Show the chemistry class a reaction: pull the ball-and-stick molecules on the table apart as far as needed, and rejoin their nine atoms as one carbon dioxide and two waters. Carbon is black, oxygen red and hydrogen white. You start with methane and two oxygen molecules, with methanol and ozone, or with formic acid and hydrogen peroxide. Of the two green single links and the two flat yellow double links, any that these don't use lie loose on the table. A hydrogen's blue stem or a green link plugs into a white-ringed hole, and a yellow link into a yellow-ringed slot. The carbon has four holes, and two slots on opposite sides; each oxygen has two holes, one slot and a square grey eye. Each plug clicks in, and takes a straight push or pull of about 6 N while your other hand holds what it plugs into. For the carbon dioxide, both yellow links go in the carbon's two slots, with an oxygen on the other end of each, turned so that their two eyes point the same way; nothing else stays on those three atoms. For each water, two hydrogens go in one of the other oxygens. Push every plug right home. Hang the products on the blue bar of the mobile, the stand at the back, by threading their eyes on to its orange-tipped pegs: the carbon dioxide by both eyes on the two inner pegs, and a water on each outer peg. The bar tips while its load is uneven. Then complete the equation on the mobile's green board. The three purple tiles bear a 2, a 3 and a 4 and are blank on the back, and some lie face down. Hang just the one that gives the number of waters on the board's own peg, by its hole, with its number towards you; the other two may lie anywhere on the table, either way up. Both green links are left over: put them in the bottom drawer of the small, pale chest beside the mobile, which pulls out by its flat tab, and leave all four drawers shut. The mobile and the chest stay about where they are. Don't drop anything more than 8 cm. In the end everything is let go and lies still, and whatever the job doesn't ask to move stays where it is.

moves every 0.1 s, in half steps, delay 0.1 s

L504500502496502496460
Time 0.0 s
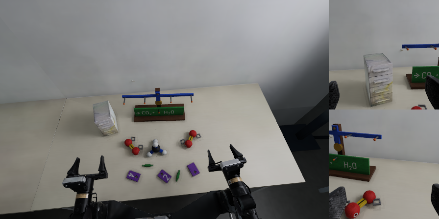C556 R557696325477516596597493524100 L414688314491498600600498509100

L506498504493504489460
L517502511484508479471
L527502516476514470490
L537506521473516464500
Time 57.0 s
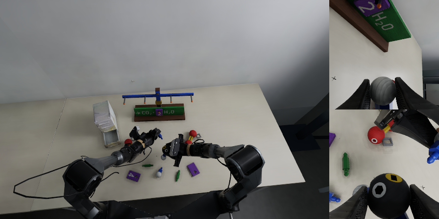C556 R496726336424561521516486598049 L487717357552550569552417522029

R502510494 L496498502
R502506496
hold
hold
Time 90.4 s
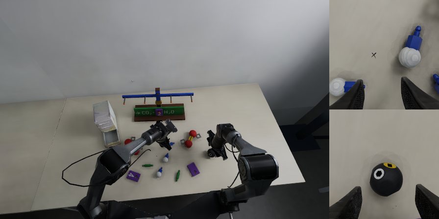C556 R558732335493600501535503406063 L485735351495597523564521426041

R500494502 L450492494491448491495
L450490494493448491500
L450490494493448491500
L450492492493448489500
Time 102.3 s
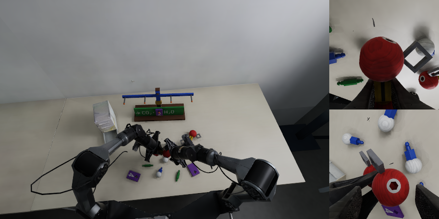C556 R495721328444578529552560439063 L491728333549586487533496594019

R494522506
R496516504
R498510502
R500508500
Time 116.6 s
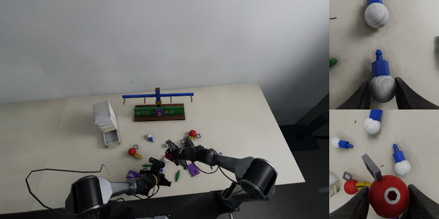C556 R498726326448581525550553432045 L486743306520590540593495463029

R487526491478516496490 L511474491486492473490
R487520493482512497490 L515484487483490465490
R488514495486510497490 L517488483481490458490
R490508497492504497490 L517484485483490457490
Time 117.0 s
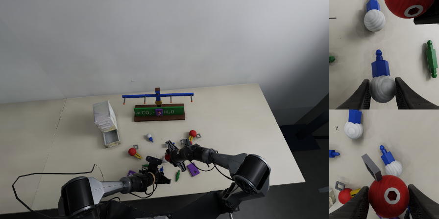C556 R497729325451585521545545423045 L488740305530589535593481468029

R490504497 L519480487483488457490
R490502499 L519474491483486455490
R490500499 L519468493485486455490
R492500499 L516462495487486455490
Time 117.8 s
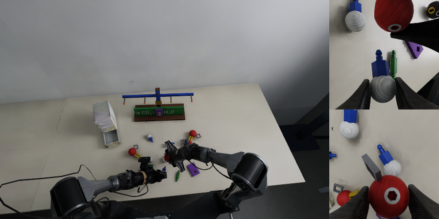C556 R496729325452586519544543421045 L493732304562573529578438487029

L506470506496492474490
L505476508498494480490
L505478510497494482490
L504484506497496488490
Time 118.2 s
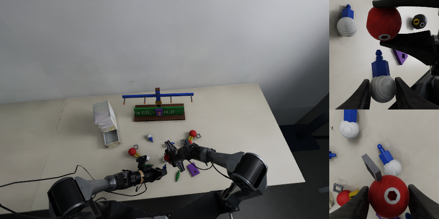C556 R496729325452586519545543421045 L494727306570565530570429492029

L504492506499498492490
L503498508
L504498504
L504496500
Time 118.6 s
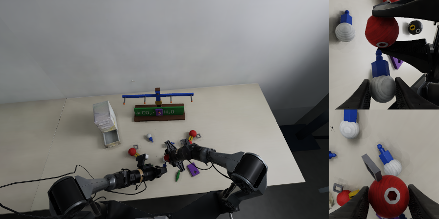C556 R496729325452586519545543421045 L494727308571563532568427495029

L506494498
L506494498
L506494498
L506494498
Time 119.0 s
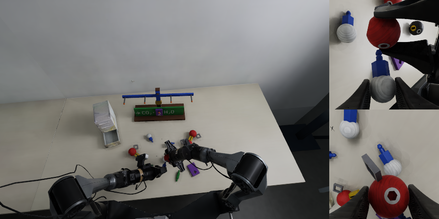C556 R496729325452586519545543421045 L494726308571563532568427495029

L506496498
L504498498
hold
hold
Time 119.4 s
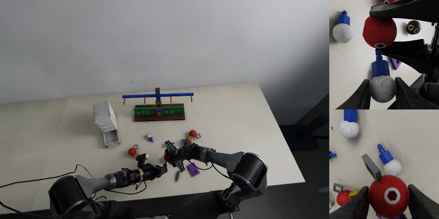C556 R496729325452586519545543421045 L495726307572562531567426494029

hold
L500500502502504498490
L502500504504508496490
L500500504504510496490
L500500504506510498490
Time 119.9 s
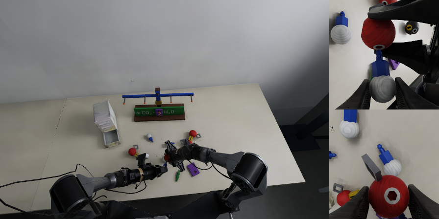C556 R496729325452586519545543421045 L495726308574561530565425492029

L500502502504508498490
hold
hold
hold
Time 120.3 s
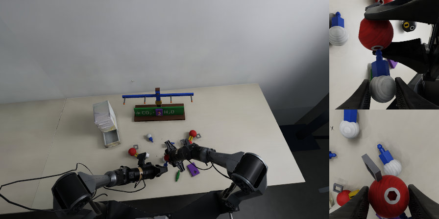C556 R496729325452586519545543421045 L495726308576559528564424489029

hold
hold
hold
hold
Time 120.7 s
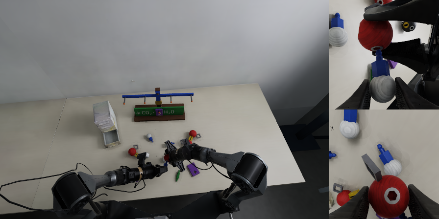C556 R496729325452586519545543421045 L495726308576559528564424488029

L496502502
L496504502502498498490
L496504500
L496504498
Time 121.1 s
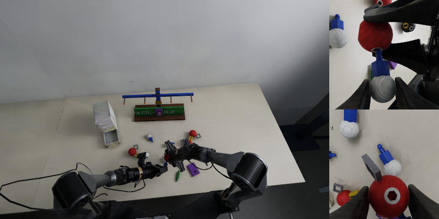C556 R496729325452586519545543421045 L495726309576558528563424487029

L496502500
L498502500
L498504498
L498502498
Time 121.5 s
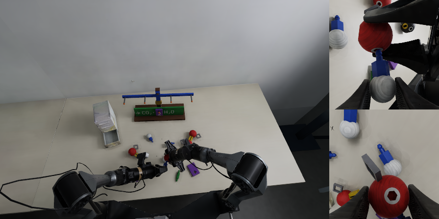C556 R496729325452586519545543421045 L495726309576558529563424487029

hold
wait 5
L500500502
L502502502498502500490
L502502504
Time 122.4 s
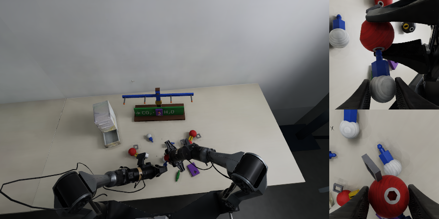C556 R496729325452586519545543421045 L495726309576558529563424488029

L502502504
L506500506
L507498511
L507496511
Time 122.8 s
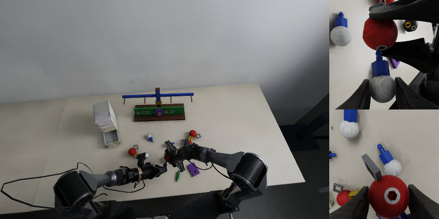C556 R496729325452586519545543421045 L494727308576559528564424489029

L505496508
L506494506
L506494506
L506496506
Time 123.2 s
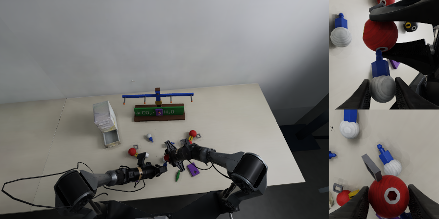C556 R496730325452586519545543421045 L495727309576559528564424489029

L506496506
L506496506
L506494506
L504494504
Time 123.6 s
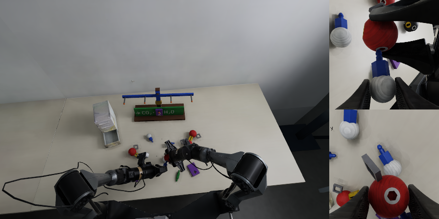C556 R496730325452586519545543421045 L495727309576559528564424488029

L504494504
L504494504
L504494504
L504496502
L502496502
L502496502
L502496502
L502496502
L502496502
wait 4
L498498498
L497500492
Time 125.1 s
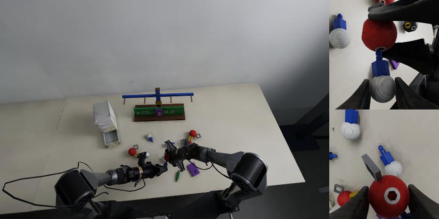C556 R496730325452586520545543421045 L495727309576559527564424488029

L496496494
L496494494
L498494496
L498498496
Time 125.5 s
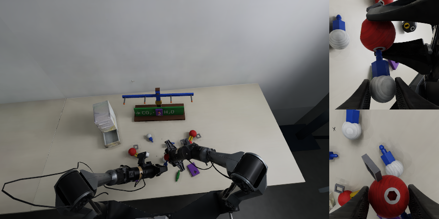C556 R496729325452585520544543422045 L495727309576559528563424487029

L498500496
L498500494
L496500494
L496502494
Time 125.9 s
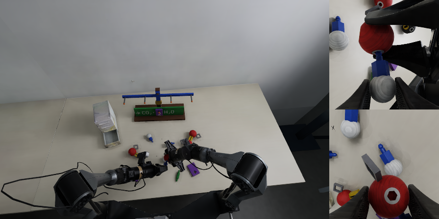C556 R496729325452586520545543422045 L495726310576558528563423487029

L496502494
L496502494
L496502494
L498502494
L498502496
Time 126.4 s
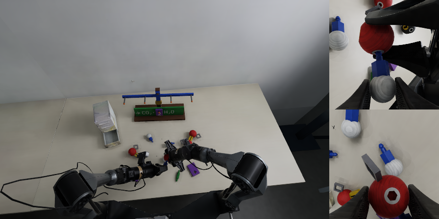C556 R495729325452585520545543422045 L495726310576558528563423488029

L496504496
L496504498
L498504496
L498504496
L498504496
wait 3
L496500494
L495498490
L495500490
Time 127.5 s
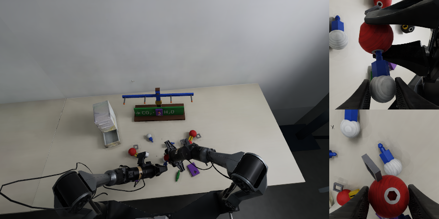C556 R496729325452586519545543422045 L495725309577558528563423487029

L496504494
L496508500
L498508502
L498508502
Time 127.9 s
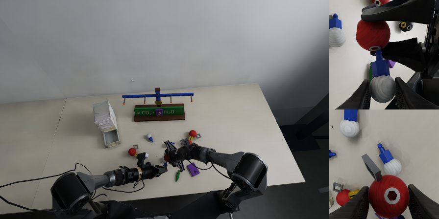C556 R496729325452586519545543422045 L495725308577557528562423486029

L498508502
L498508502
L498508502
L498508502
L498508502
L498508502
L498506500
hold
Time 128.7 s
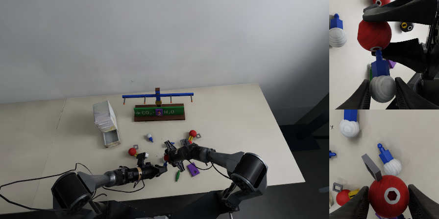C556 R496729325452586519545543422045 L495725308577558528563423487029

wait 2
L500504502
L500506502498498502490
L500506506
L501502508
L503500510
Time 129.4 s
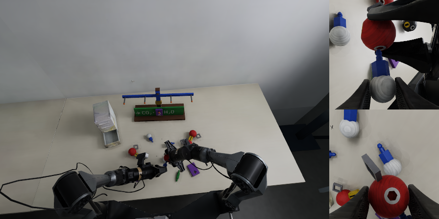C556 R496729325452586519545543422045 L494727308576559528564424488029

L505498510
L503498508
L503498508
L503496508
